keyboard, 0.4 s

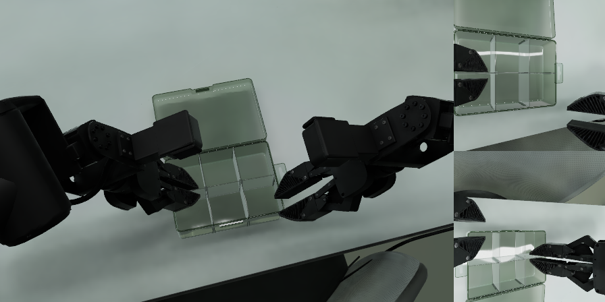R 82 741 235, -57 82 -12, -21 0 98, 21. L -56 790 259, 49 87 9, 20 -1 -98, 11. Camera 845, 0 93 38, 100 0 0

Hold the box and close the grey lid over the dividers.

R> x1 L> a3 r40 w12 k3 q7 l4 z46
